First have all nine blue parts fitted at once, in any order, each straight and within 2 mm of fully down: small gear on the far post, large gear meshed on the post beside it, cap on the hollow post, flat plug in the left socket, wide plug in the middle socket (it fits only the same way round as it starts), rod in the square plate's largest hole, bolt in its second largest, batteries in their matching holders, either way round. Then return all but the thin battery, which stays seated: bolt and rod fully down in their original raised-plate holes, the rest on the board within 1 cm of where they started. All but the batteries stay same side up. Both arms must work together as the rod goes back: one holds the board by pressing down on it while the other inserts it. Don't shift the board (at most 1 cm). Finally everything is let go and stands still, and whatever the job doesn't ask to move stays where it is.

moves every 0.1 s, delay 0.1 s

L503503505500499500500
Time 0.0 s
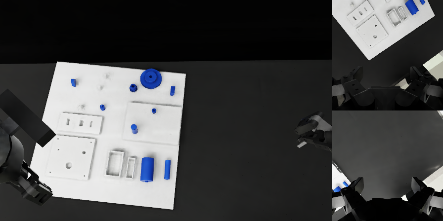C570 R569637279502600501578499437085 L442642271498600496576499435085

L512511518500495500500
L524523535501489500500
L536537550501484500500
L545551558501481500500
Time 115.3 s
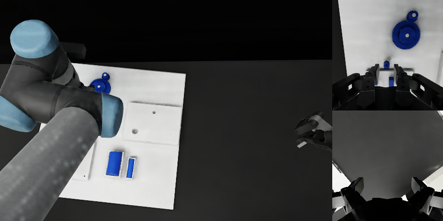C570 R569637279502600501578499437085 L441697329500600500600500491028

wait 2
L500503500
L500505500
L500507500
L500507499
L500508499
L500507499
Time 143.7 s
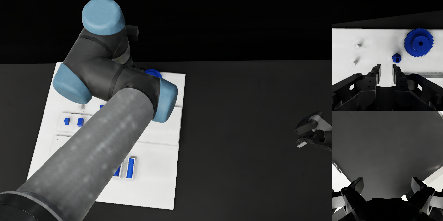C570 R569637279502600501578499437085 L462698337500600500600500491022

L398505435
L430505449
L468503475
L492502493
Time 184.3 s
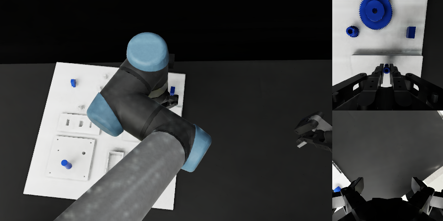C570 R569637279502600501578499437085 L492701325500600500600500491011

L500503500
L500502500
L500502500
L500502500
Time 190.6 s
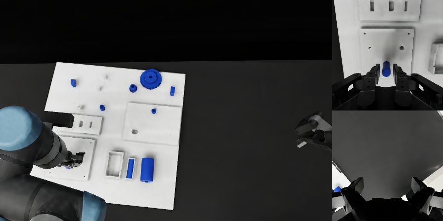C570 R569637279502600501578499437085 L438700288500600500600500491025

L500502499
L499501499
L499500499
L500499500500500500475
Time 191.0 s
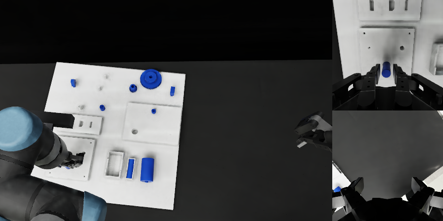C570 R569637279502600501578499437085 L438701288500600500600500491025

L500499500500500500475
L500499500500500500476
L500499500500500500485
L500499500500500500485
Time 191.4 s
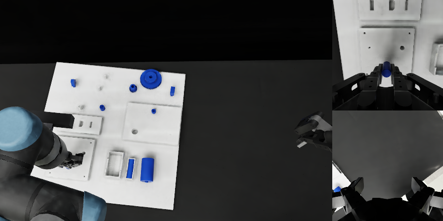C570 R569637279502600501578499437085 L438701288500600500600500491015

L500499500500500500485
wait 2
L500498501
L500496502
L500495502
L500494502
L500485501
L500477501
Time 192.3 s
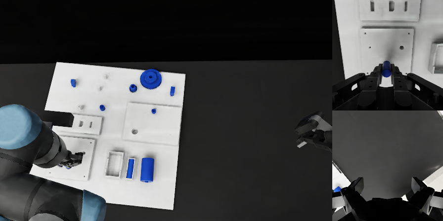C570 R569637279502600501578499437085 L438698288500600499600500491015

L500482501
L500492502
hold
hold
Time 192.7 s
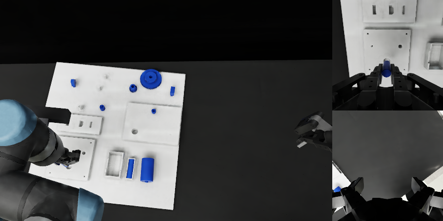C570 R569637279502600501578499437085 L438694288500600500600500491015

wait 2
L523500518
L578501553501500500490
L634506575
L603506552
L574507527501500499490
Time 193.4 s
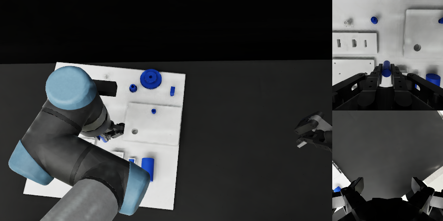C570 R569637279502600501578499437085 L467695307500600501600500491015

L529503509
L523503506
hold
hold
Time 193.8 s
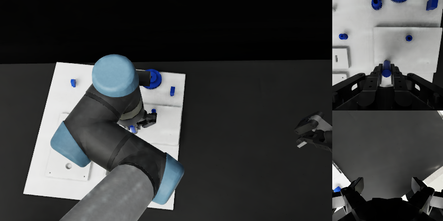C570 R569637279502600501578499437085 L480696312501600502600499491015

hold
R499501503
R497503513500502501500
R493507527501505502500
R488512542501508504500
R482518554501511505500
R475525564500512506500
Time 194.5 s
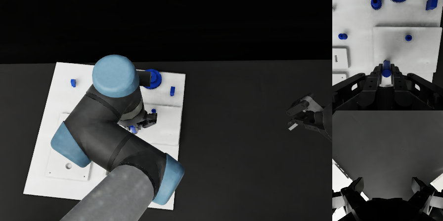C570 R566640289499600502573502432085 L480696312501600502600499491015

R467533570499514507500
R458541573498515507500
R450550572498516508500
R442558569497516507500
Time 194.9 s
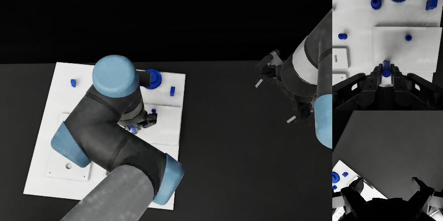C570 R553653314491600501559506419085 L480696312501600501600499491015

R437565563496515508500
R433568554495515507500
R433570544494514507500
R435568534494513505500
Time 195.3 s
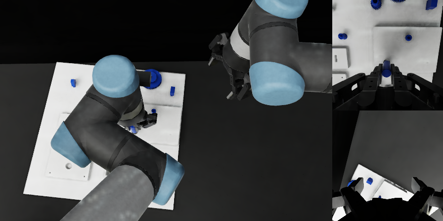C570 R530677336482598498541506409085 L480696312501600501600499491015

R441564525494511504500
R449554517495510503500
R461542511496507503500
R475526506498504502500
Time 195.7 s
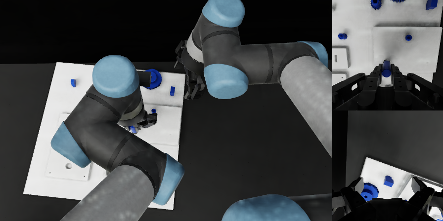C570 R508701344476597494527500404085 L480696312501600501600499491015

R489512502
R496503501
hold
hold
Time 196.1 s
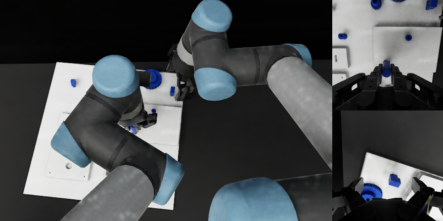C570 R505704345475597494526500403085 L480696312501600501600499491015

hold
R498503501
R498506501
R498507500
R498506500499500499500
R498506499
R498506499
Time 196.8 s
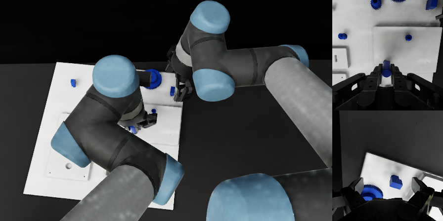C570 R505706345475597493526500403085 L480696312501600501600499491015

R498506499
R499505499
R499505499
R500505499
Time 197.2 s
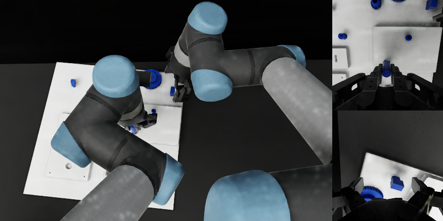C570 R504707345476597493526500403085 L480696312501600501600499491015

R500505499
R500505499
R500505498
R500505498
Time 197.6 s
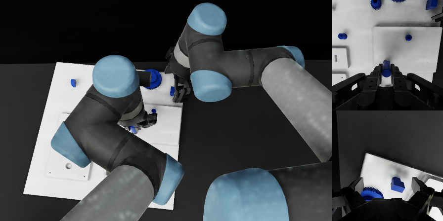C570 R504708345476597493526500403085 L480696312501600501600499491015

R500504498
R500505499
R500504498
R500505498
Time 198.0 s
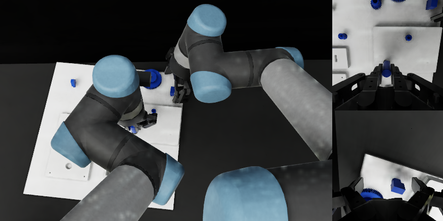C570 R504709345476597493526500403085 L480696312501600501600499491015

R500504498
R500504499
R500504498
R500504498
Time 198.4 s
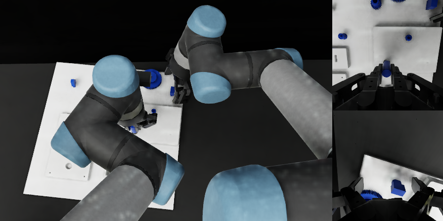C570 R504710345476597493526500403085 L480696312501600501600499491015

R500503498
R500503498
R500503498
R500503498
R500503498
R500503498
R500503498
R500503498
R500503498 L500501500
R500503498 L500502500
R500503498 L500503500
R500503498 L500503500499500501490
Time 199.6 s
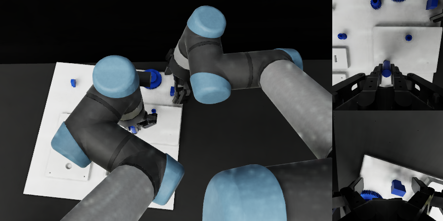C570 R504710345476597493526500403085 L480696312501600501600499491015

R500503498 L500502500
R500503498 L500502500
R500503498 L500502500
R500503498 L500502500
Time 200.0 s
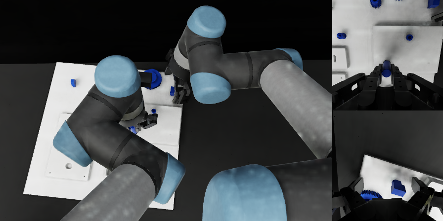C570 R504710345476597493526500403085 L480697311500600501600500491015

R500503498 L500501500
R500503498 L500501501
R500503498 L500502501
R500503498
R500503498 L500501500
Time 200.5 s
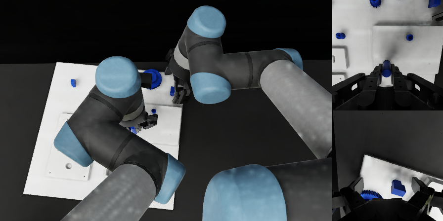C570 R504710345476597493526500403085 L480698312500600500600500491015

R500503498
R500503498
R500503498
R500503498
R500503498
R500503498
R500503498
R500503498
R500503498 L500501500
R500503498 L500502500
R500503498 L500503500
R500503498 L500503500
R500503498 L500503500
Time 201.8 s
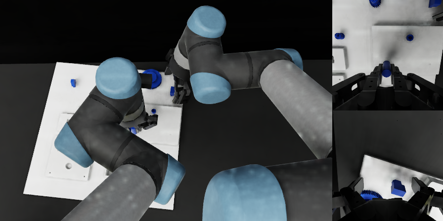C570 R504710345476597493526500403085 L480699312500600501600500491015

R500503498 L500503500
R500503498 L499503500
R500503498 L499503500
R500503498 L499503500
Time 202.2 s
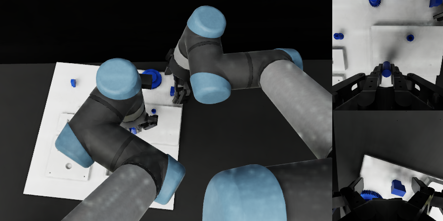C570 R504710345476597493526500403085 L480700312500600501600500491015

R500503498 L500503500
R500503498 L500504500
R500503498 L499503500
R500503498 L499502500
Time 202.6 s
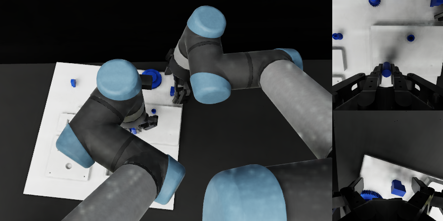C570 R504710345476597493526500403085 L480701312500600501600500491015

R500503498
R500503498
R500503498
R500503498
R500503498
R500503498
R500503498
R500503498 L500500500500500500514
R500503498 L500500500500500500514
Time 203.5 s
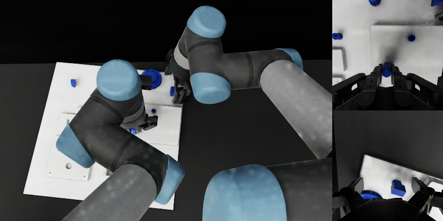C570 R504710345476597493526500403085 L480701312500600501600500491015

R500503498 L500499500500500500514
R500503498 L500499500500500500507
R500488498 L500485500
R500473498 L500470500
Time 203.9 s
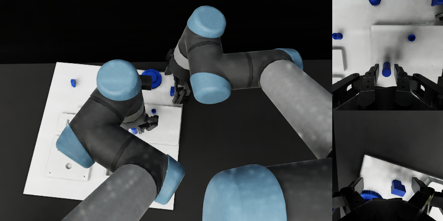C570 R504710345476597493526500403085 L480701312500600500600500491029

R500452499 L501449500500500499540
R500441500 L501439501501500499540
R500433500 L501432501501500499540
R500433500 L500433501501500500540
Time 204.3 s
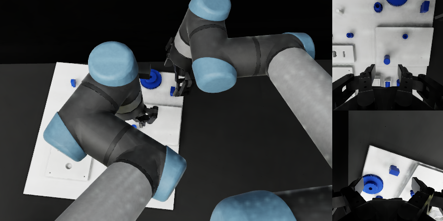C570 R504690345476597492526499403085 L480681311500600500600500491053

R500457500 L501457501500500500532
R500480501 L501480501500500500520
R500497500 L501497501500500500508
R500498500 L501497501
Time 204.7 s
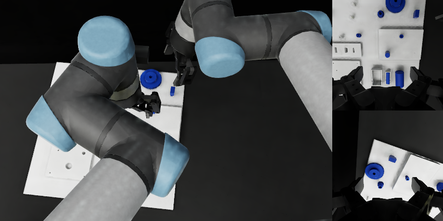C570 R504680345476597492526499403085 L480670311500600500600500491085

R500498500 L501497501
L501497500
L501498500
hold
hold
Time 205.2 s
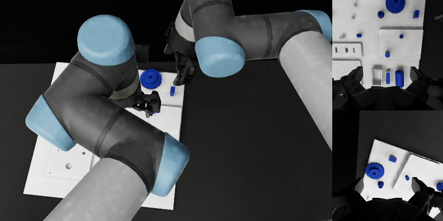C570 R504680345476597493526499403085 L480670312500600500600500491085

hold
hold
hold
hold
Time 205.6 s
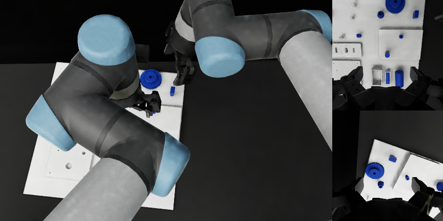C570 R504680345476597493526499403085 L480670312500600500600500491085

hold
hold
hold
hold
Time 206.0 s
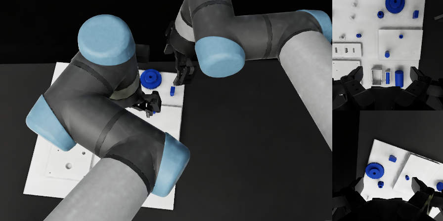C570 R504680345476597493526499403085 L480670312500600500600500491085

hold
hold
hold
hold
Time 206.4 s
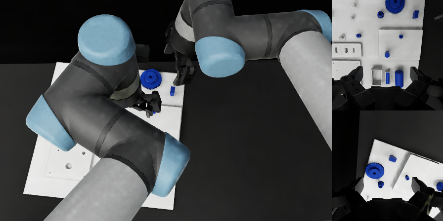C570 R504680345476597493526499403085 L480670312500600500600500491085

done
